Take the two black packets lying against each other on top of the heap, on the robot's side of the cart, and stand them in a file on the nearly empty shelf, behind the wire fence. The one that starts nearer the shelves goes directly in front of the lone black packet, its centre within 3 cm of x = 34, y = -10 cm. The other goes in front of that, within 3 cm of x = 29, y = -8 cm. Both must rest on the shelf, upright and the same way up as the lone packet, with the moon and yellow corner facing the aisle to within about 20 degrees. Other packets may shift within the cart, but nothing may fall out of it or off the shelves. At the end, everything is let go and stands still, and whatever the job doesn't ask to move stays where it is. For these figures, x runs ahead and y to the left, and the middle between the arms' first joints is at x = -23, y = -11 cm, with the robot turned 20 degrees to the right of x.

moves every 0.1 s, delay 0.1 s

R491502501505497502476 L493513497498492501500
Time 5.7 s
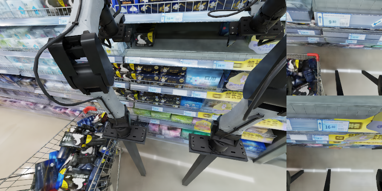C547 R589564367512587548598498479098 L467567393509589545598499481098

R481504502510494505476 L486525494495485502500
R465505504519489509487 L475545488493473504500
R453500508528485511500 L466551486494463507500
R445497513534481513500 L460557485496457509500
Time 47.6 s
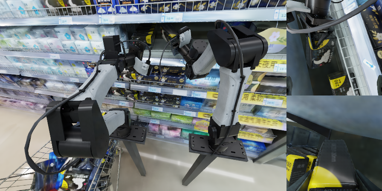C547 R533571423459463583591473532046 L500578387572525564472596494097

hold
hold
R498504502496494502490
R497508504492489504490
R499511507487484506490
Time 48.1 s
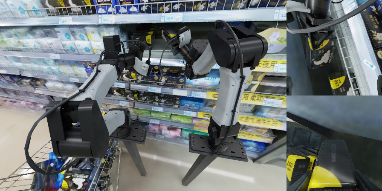C547 R532571422457463582590472534046 L500578387572525564472596494097

R502515511482482508490
R506519514478482509490
R505521514476481509490
R504522512475480508490
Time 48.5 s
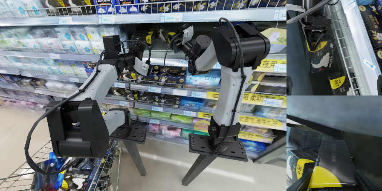C547 R532570424445467577584479550046 L500578387572525564472596494097

R504522510475480507490
R505523507475480505490
R505523505476479503490
R506524501477478500490
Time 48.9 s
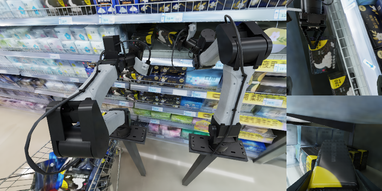C547 R533571427431477569572491569046 L500578387572525564472596494097

R506525498479478498490
R506526494481478495490
R506527492483478493490
R505525491485478494490
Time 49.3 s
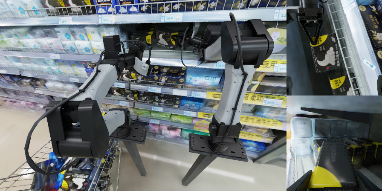C547 R535573426419486556558494581046 L500578387572525564472596494097

R505524490486478494490
R501523492486478495490
R498521493487478496490
R493518494488478497490
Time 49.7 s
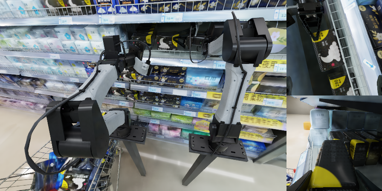C547 R535575424407495535536493593046 L500578387572525564472596494097

R490518495488479498490
R493515500487486500490
R496512504487492501490
R497512504487497502490
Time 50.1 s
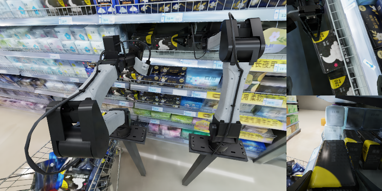C547 R534575425402498521521492597046 L500578387572525564472596494097

R499512503487499502490
R500512502487499502490
R500512502488500501490
R501512502488500501490
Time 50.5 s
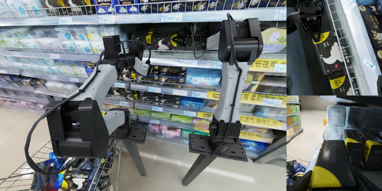C547 R533575425402499520520493598046 L500578387572525564472596494097

R501511502489500501490
R500509501491500501490
R500506501494500501490
R500504500496500501490
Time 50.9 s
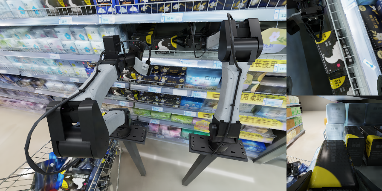C547 R533577426402499520520501598046 L500578387572525564472596494097

R500503500
hold
hold
hold
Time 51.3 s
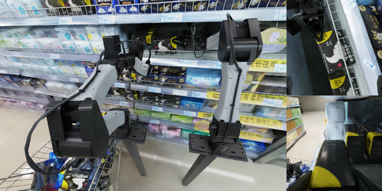C547 R533578426402499520520504598046 L500578387572525564472596494097

hold
hold
hold
R500502500
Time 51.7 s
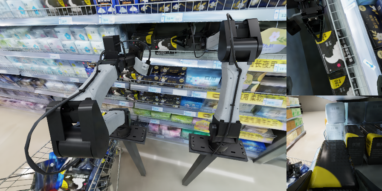C547 R533578426402499520520503598046 L500578387572525564472596494097

R500503500
R500503500
R500502499
hold
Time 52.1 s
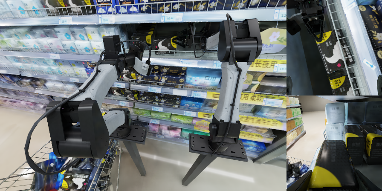C547 R533578426402499520520502598046 L500578387572525564472596494097

hold
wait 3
R494500505500502500490
R487500511500504500490
R479501512500503500490
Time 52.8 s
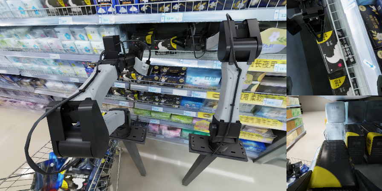C547 R532578426402499520520503598046 L500578387572525564472596494097

R475501514
R474501515500504500490
R473501517500504499490
R472501517499505499490
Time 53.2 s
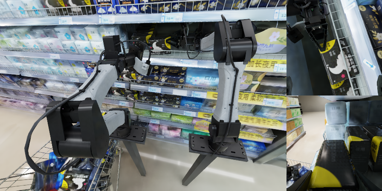C547 R523578427402499520520503598046 L500578387572525564472596494097

R472502517499505499490
R473502517499506499490
R473503517499506500490
R474503517499506499490
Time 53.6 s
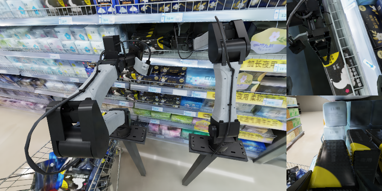C547 R514578429402499522522503598046 L500578387572525564472596494097

R475503516499505499490
R479504515499505499490
R481505515499504499490
R482505515499504499490
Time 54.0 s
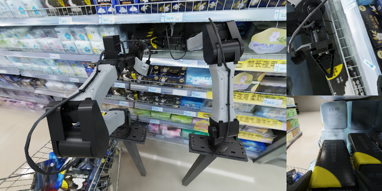C547 R506578431403499523523502597046 L500578387572525564472596494097

R482506515498504498490
R483505510498501498490
R484505505499499498490
R490505504
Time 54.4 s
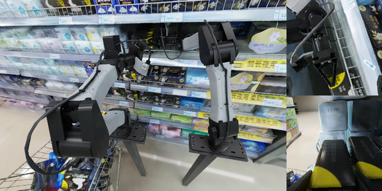C547 R500578433403499524524502597046 L500578387572525564472596494097

R495505504
R497505505
R497505505
R498505505
R497505505
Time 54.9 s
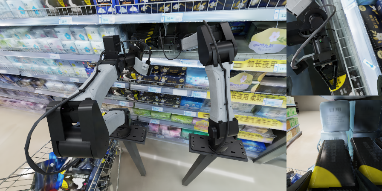C547 R499579433403499523523501597046 L500578387572525564472596494097

R498505504
R499505503
R500505502
R501505502
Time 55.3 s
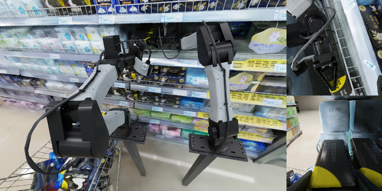C547 R498578433403500522522501597046 L500578387572525564472596494097

R501505502
R501505502
R501504502
R501504502
R501504501
R501504501
R501504501
R501503501
R501503501
R501503501
R501503501
R501503501
R501503501
R501503501498500500514
R501503501498500500511
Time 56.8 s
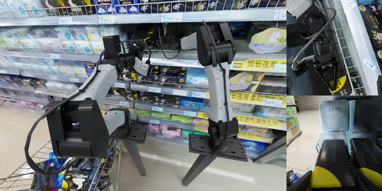C547 R498579434403500523523501597047 L500578387572525564472596494097

R501503500499500500508
R500490497503499501500
R500484495507498501500
R500484495507498501500
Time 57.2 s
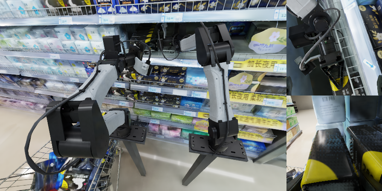C547 R498584435403503524524508597056 L500578387572525564472596494097

R500484495507498501500
R500485495506498501500
R510480488507496501500
R521476482507494501500
R529474480508495501500
R535472483510497501500
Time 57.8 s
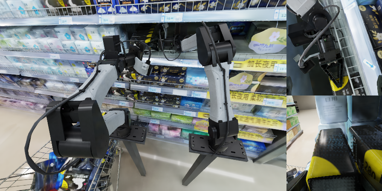C547 R500584433403503523523507597056 L500578387572525564472596494097

R535470486512504501500
R533468487512510501500
R531469478511517500500
R532469473511523500500
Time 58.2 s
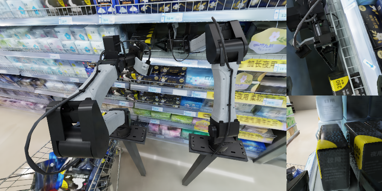C547 R512583429404502529529506596056 L500578387572525564472596494097

R532470463509528501518
R532470459508531501518
R530472454507530503510
R528473453506528505500
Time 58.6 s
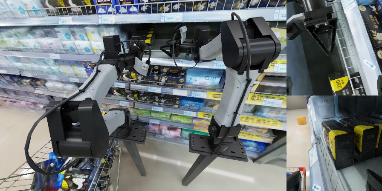C547 R521582414415504552552505585073 L500578387572525564472596494097

R522475450504523509500
R517476447502518513500
R513478446501514517500
R509479444500511519500
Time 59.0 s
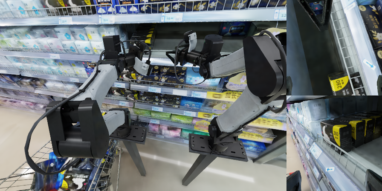C547 R528580395428501570569509571074 L500578387572525564472596494097

R508486447497509519500
R508491449495509518500
R505487464498506513500
R502485478499504509500
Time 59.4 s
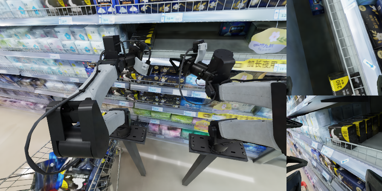C547 R530578374435490576573521565074 L500578387572525564472596494097

R501490493498503505500
R501497499497502504500
R501498500498501503500
R501496500499501503500
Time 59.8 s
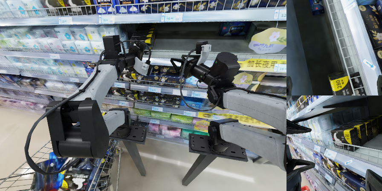C547 R530576373437489577574523563074 L500578387572525564472596494097

R500496500499500503500
R500496500499500503500
R500496499
R500496499
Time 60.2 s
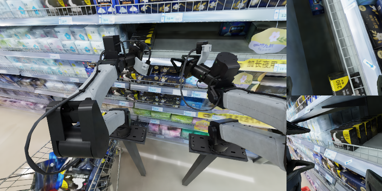C547 R530576373438489577574525563074 L500578387572525564472596494097

R500496499
R499496499
R499497499
R500497500
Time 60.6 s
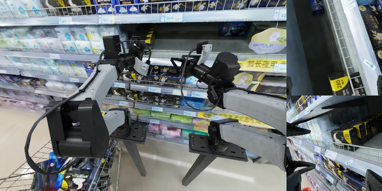C547 R530576373438489577573526563074 L500578387572525564472596494097

R500498500
hold
hold
hold
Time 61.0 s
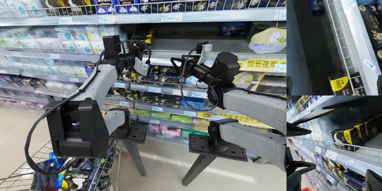C547 R530576373437489577573526563074 L500578387572525564472596494097

hold
hold
hold
hold
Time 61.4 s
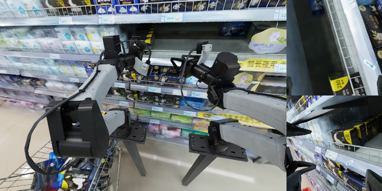C547 R530576373437489577573526563074 L500578387572525564472596494097

hold
hold
hold
hold
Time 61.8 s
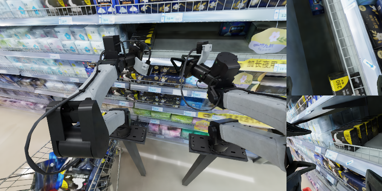C547 R530576373437489577573526563074 L500578387572525564472596494097

done
